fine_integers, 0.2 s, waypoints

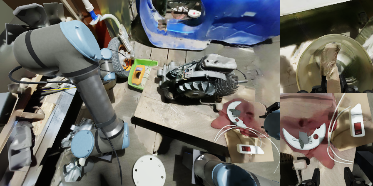R 257 -473 254, 1 1 -100, -100 -2 -1, 42. L 533 517 56, 14 54 -83, 97 -25 0, 23. Camera 76 -5 850, 35 18 -92, 21 -97 -11
25716,-47338,25402,-22373,21822,-48,4211,53291,51701,5611,-21457,-16549,-6543,2266

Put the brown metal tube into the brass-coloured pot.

25691,-47327,25368,-22420,21803,-40,4159,53540,54993,-3331,-21167,-17512,-5651,0
